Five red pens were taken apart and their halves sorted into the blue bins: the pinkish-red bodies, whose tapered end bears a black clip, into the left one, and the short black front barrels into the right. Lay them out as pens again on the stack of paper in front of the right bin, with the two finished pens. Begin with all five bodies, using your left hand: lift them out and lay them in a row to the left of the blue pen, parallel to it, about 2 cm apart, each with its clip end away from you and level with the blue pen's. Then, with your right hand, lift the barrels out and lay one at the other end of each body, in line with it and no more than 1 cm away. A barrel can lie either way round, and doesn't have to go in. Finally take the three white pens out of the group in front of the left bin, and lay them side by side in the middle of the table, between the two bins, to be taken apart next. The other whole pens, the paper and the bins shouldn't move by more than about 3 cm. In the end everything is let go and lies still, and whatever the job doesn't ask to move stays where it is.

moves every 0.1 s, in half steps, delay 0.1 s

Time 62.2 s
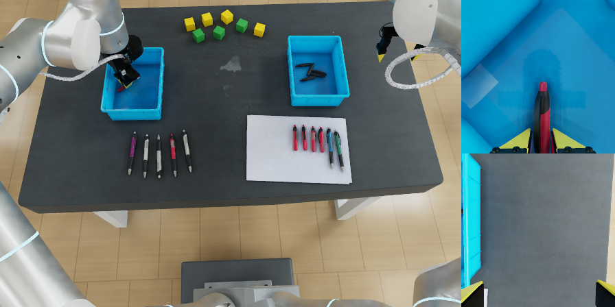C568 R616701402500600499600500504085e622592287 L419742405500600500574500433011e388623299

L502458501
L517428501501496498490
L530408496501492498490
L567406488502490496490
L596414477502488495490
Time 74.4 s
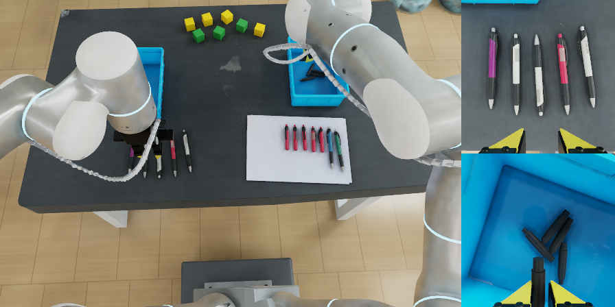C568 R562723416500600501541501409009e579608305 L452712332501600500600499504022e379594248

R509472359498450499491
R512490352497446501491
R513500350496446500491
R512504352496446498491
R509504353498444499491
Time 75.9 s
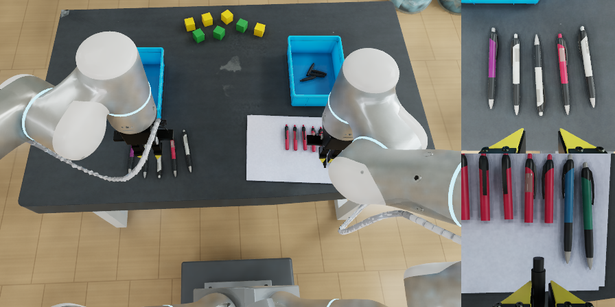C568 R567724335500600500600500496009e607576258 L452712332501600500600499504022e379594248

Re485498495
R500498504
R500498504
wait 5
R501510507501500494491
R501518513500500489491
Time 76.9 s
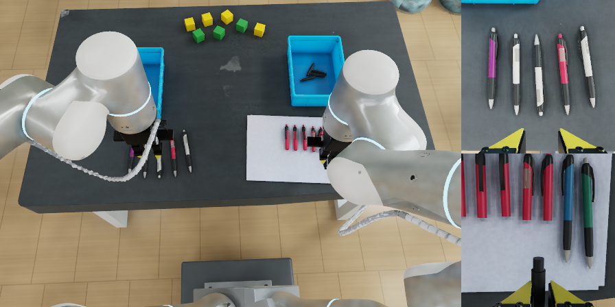C568 R567725335501600500600499497009e602577260 L452712332501600500600499504022e379594248

R507540519500498476491
R511556525499498464491
R516560518498498466491
R514556513497498477491e393530537
R513544506499498488491e433524527
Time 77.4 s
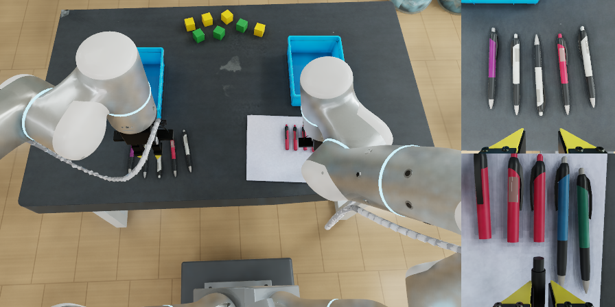C568 R570736340522598499598478497009e583580266 L452712332501600500600499504022e379594248

R511534505
R509522500
R508516497
R503508497
R502504496
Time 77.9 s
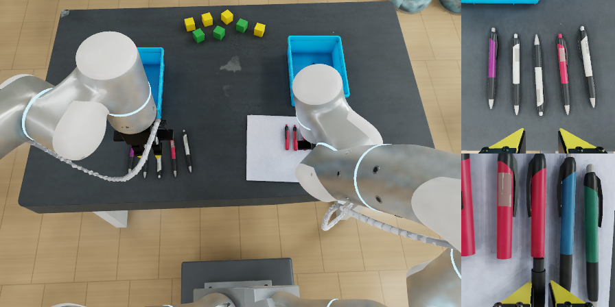C568 R571741341524597500597476498009e576583270 L452712332501600500600499504022e379594248

hold
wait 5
R500500500500500500514
R500500500500500500505
hold
hold
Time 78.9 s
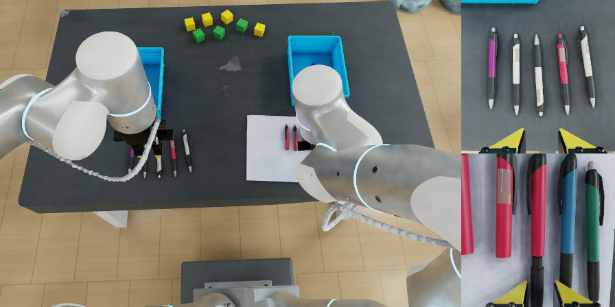C568 R571741340524597499597476498016e576583270 L452712332501600500600499504022e379594248

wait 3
R499498502
R499494502
R495488502
R492480503
R486464507501504503500
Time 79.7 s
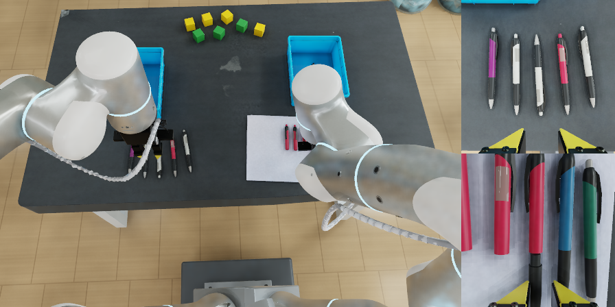C568 R571739340525597499597475498014e577582269 L452712332501600500600499504022e379594248

R482450510501508503500
R475432537504520506500e521486472
R470420557505528509500e521488483
R470426596506540511508
R471438618508548512508
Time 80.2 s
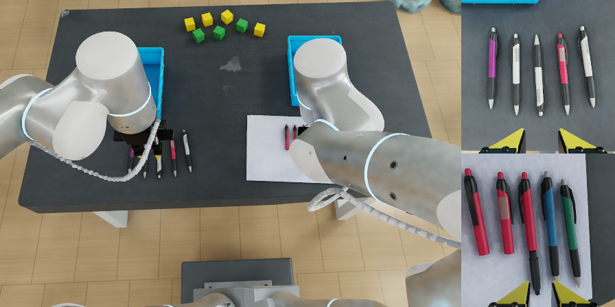C568 R567726347521598494595478478016e581581268 L452712332501600500600499504022e379594248

R481458634508554512505
R489474636508556512500
R496486636508558510500
R499494633509558509500
R499498633511556509500
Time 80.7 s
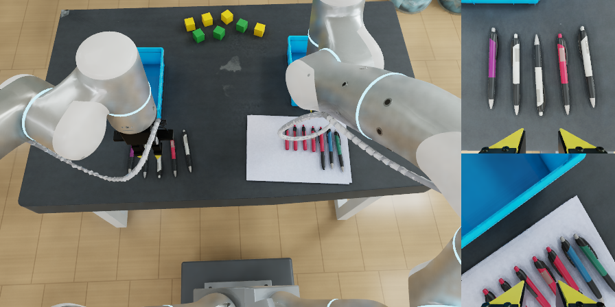C568 R564720373509599492577488437021e580587280 L452712332501600500600499504022e379594248

R501500634512554508500
R504502633511552505500
R501506634509548504500
R502522613507536503500
R502536593507528503500
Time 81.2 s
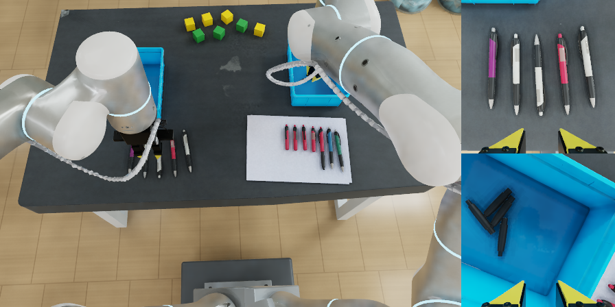C568 R563721403501600497541497409021e576599296 L452712332501600500600499504022e379594248

R499540552504518502500
R499534526502508501500
R497518507
R497506503
hold
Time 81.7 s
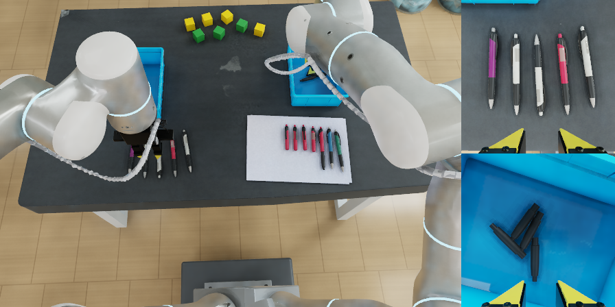C568 R563728412500600499530500405021e574608304 L452712332501600500600499504022e379594248

hold
R499510502
R499520502
R501544498
R499562497
R501562494
